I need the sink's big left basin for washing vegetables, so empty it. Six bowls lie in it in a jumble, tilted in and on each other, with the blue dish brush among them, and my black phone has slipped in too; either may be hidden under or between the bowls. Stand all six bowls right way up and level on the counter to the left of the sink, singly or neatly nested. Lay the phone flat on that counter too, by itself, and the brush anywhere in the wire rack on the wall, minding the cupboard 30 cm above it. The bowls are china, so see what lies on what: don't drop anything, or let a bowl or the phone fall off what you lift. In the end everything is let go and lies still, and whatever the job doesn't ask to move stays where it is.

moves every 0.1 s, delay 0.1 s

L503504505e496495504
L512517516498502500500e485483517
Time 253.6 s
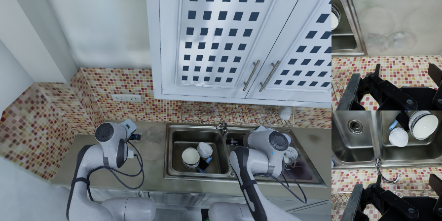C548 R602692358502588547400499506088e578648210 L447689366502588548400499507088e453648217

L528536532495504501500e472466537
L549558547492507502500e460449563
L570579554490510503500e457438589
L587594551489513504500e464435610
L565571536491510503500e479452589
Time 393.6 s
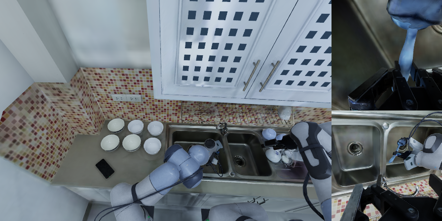C548 R647697353468591525406467496088e598630239 L603808400529592526413515546024e521679321

L492496491
L493499493
L495501496
L497502499
L500502501
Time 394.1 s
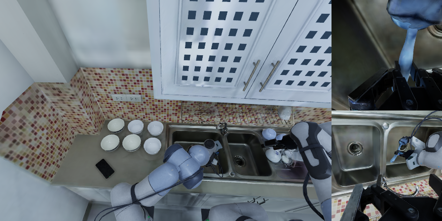C548 R647697353468591525406467496088e598630239 L600806397529592525412515545024e521676319

L501502502
L502501502
L502501502
L502501502
L502501502
L502501502
L502501502
L502502502
L496484496502497498490
L490467490503493496490
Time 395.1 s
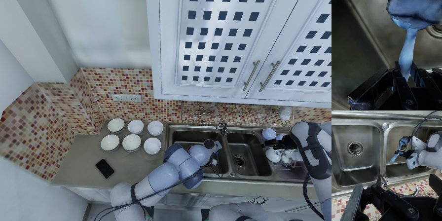C548 R647697353468591525406467496088e598630239 L600806398529592526412514546024e521675318

L481446480505486494490
L472429469505480492490
L465417462505476491490
L460413458505474490490
L456413458505473490490
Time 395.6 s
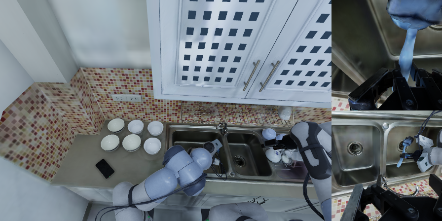C548 R647697353468591525406467496088e598630239 L596786395532586540407521530024e520662307

L455416460505473489490
L461431466504477490490
L468446471503481491490
L472458478502484493490
L474463484502485494490
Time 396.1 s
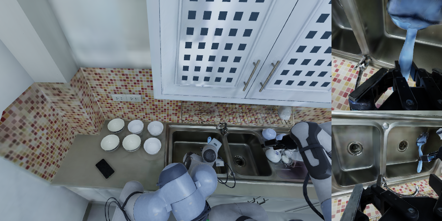C548 R647697353468591525406467496088e598630239 L585757386529577556405531505024e514646279

L472452485503481492490
L469439485504478490490
L467428489507474488490
L466422493509473488490
L465420503511471487490
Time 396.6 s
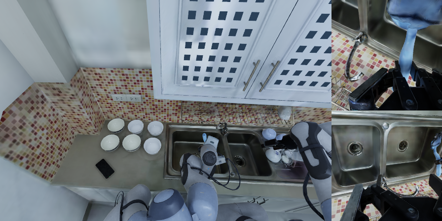C548 R647697353468591525406467496088e598630239 L574736382524573564411543483024e508644256

L464419511513470487490
L463423526513469488490
L462427536513469488490
L466438552510473488490
L473446564508476488490
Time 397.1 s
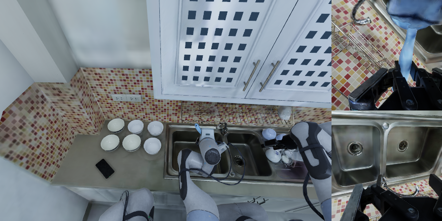C548 R647697353468591525406467496088e598630239 L562709388512563577432561460024e508654237

L481460571505483488490
L487470574503488488490
L494482568501493490490
L502491562500496491490
L509496554499496489490
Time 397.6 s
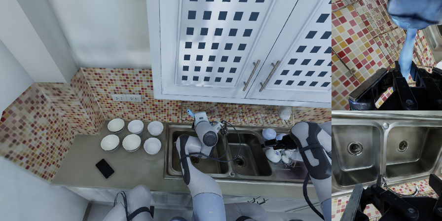C548 R647697353468591525406467496088e598630239 L553696412503557582448571453024e518658249

L511497549500494487490
L512498545500493487490
L511499542500493489490
L510502540500496493490
L509505540499498498490
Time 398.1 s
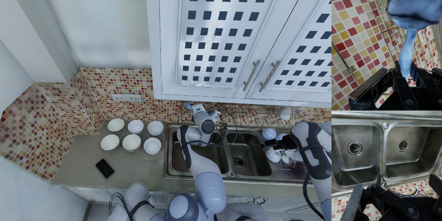C548 R647697353468591525406467496088e598630239 L554696429503556583460576449024e523658265

L508510536499501503490
L507513533498503506490
L506514528498505509490
L505513524498505511490
L504510521498505510490
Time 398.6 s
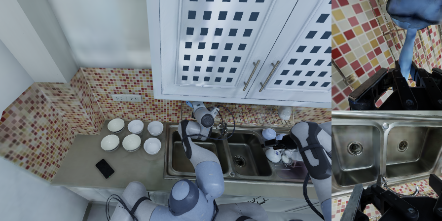C548 R647697353468591525406467496088e598630239 L556701439502558582457574448024e525659276

L504509519499504509490
L503507517499503508490
L502506516499503507490
L502505515500502506490
L501505515500501505490
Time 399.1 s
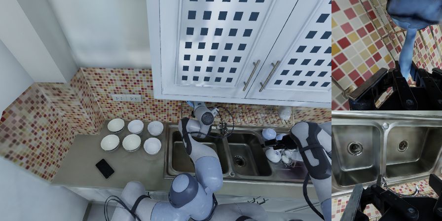C548 R647697353468591525406467496088e598630239 L557704444501559581449570450024e526660282

L501504512500501504490
L501502510500500504490
L501501508500500503490
L501501507500500503490
L500501507500500503517
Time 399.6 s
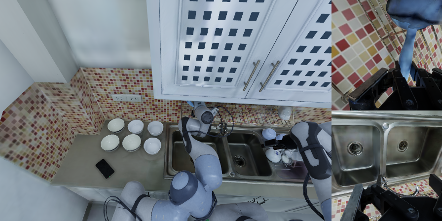C548 R647697353468591525406467496088e598630239 L557705445501559581448569450024e526661284

L500501507500500503517
L500501506500500502517
L500501505500499501511
L500502502
hold
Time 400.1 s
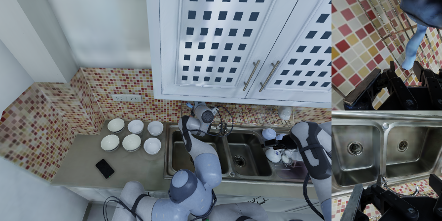C548 R647697353468591525406467496088e598630239 L557705447500559581446568451041e526661285

hold
hold
hold
hold
hold
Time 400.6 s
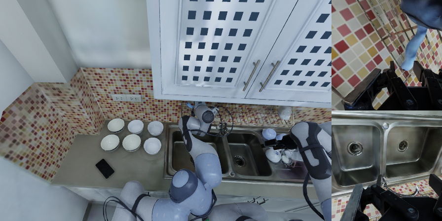C548 R647697353468591525406467496088e598630239 L557706447500559581446568450041e526661285

hold
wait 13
L499494491501499498500
L499488482501497495500
L498482475502495490500
L497480469502493486500
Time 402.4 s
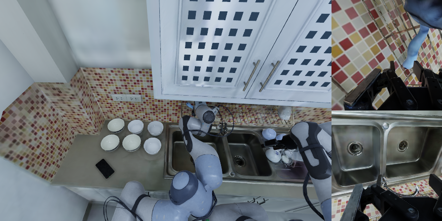C548 R647697353468591525406467496088e598630239 L558703445500558582449570450041e526661283

L496483466501494486500
L495487465501495487500
L494493463499499491500
L494498462498501495500
L495502460497505499500
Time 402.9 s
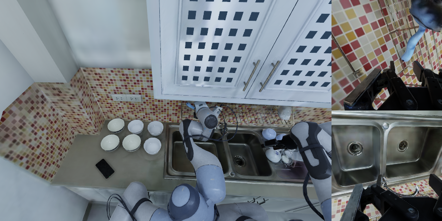C548 R647697353468591525406467496088e598630239 L558694434501555584461577450041e525659271

L496505459497508502500
L497507457496510505500
L497508456496510506500
L497509468496508504500
L497509481496506502500
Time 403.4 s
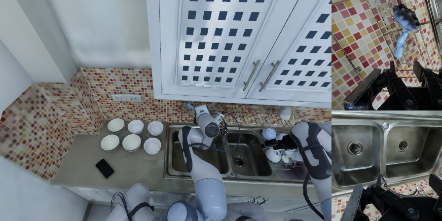C548 R647697353468591525406467496088e598630239 L557692420503555583455575452041e521657258

L497510492497505501500
L497509499497504501500
L498507500497504501500
L499506500497505500500
L500506500497504499500
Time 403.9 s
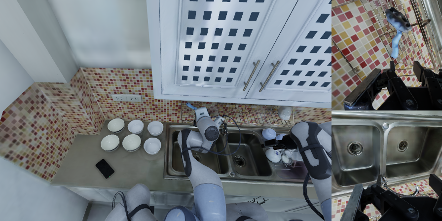C548 R647697353468591525406467496088e598630239 L556693417503556583452574452041e519656255

L501505500498503498500
L503505499498502498500
L503503499
L502501499
hold
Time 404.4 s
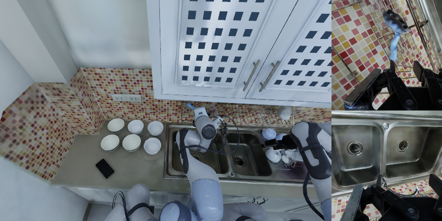C548 R647697353468591525406467496088e598630239 L556695417507558581451573452041e516652257

hold
hold
hold
L498499501
hold
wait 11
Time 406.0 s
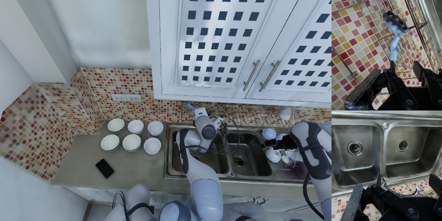C548 R647697353468591525406467496088e598630239 L556695417507558581451573452041e516652256

hold
hold
hold
hold
hold
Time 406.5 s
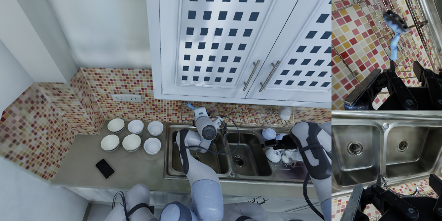C548 R647697353468591525406467496088e598630239 L556695417506557582451573452041e517652256

done
